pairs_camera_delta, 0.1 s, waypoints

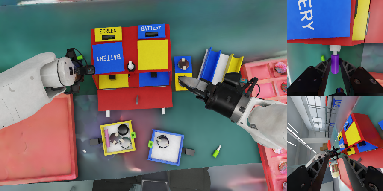R 108 -37 624, -82 -46 35, 28 22 94, 38. L -234 -93 829, 4 -11 99, 8 99 11, 21. Camera 868, -5 -9 -99

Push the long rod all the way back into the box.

R: position x=+0 y=-1 z=+1 rotation rx=-0.2 ry=+0.5 rz=+0.5 grip=+1 | L: position x=+5 y=+0 z=+0 rotation rx=+0.1 ry=+0.7 rz=+0.6 grip=-6
